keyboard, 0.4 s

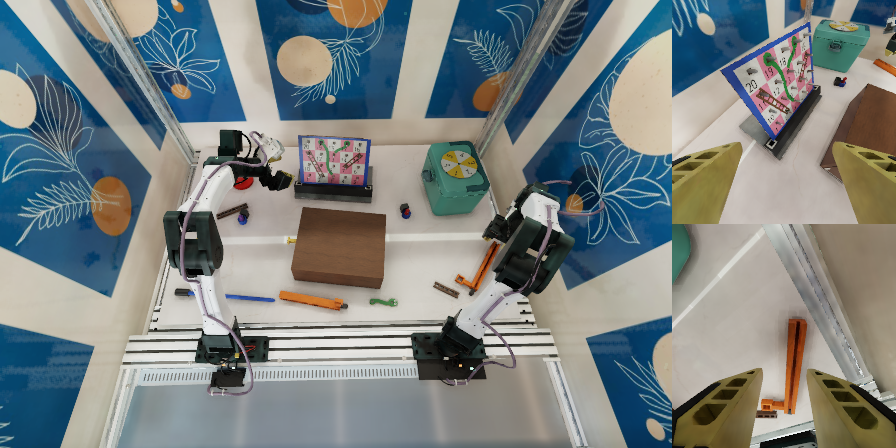R 493 903 447, -2 100 4, 83 4 -55, 42. L -166 775 647, 75 52 42, 51 -3 -86, 89. Camera 973, -1 87 50, 100 1 0

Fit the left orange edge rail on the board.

R> f1 s1
